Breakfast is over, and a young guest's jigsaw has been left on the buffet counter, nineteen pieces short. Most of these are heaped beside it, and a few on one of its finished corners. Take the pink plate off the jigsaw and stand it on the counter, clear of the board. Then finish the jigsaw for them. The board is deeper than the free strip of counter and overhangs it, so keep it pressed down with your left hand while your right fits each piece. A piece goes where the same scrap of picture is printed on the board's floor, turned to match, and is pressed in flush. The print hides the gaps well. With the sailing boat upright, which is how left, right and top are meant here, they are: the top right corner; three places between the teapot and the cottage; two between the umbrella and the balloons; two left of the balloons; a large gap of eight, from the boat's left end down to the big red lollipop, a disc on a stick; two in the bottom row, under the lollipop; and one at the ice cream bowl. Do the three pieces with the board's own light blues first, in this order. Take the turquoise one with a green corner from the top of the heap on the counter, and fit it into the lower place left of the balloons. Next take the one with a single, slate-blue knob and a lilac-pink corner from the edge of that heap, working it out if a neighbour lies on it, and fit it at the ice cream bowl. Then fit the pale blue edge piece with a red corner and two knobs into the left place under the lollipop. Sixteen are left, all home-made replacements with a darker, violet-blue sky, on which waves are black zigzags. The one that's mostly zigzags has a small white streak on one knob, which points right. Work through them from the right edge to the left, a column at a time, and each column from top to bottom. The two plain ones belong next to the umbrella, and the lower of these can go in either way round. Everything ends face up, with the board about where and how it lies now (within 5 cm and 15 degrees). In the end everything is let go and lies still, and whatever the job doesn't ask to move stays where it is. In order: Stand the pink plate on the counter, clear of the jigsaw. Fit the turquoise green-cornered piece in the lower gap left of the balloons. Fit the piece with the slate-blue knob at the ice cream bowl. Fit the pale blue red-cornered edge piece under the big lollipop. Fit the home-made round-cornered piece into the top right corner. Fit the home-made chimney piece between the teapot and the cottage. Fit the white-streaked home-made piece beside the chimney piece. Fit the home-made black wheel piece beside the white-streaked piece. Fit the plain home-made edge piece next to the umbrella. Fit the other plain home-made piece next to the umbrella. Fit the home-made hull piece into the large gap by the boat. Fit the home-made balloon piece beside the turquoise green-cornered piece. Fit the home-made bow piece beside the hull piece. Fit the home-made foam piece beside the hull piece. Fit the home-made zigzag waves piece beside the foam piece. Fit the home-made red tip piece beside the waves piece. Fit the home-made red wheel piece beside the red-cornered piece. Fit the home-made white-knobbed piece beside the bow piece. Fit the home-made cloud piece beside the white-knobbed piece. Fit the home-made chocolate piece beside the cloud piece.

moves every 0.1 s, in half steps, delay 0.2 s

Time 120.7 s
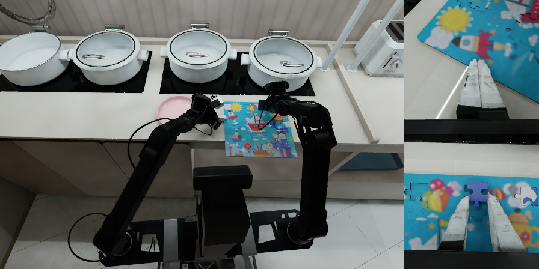C557 R575697420500573568600501499026 L528701403576550541547501412000

R498510498
R498510498
R498508498
R498504498
hold
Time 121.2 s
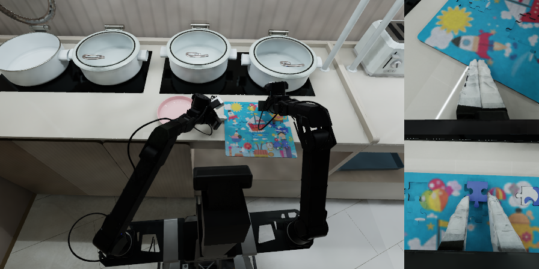C557 R575698420500574567600501499026 L528701403576550541547501412000

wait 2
R498508498 L498506502
R495514497 L498512500
R495510497 L498510500
R496508499 L498510502
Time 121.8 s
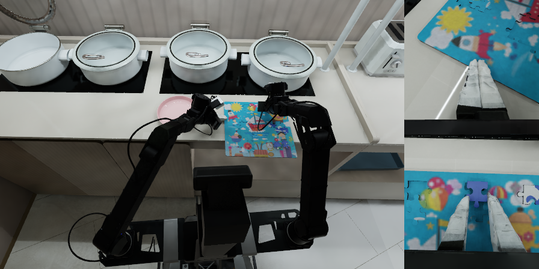C557 R575699419501574567600500499026 L528701403576550541547501412000

R500506502 L498510502
R500504502500498500514 L498510500
R500502500500498500508 L498510500
L498510502
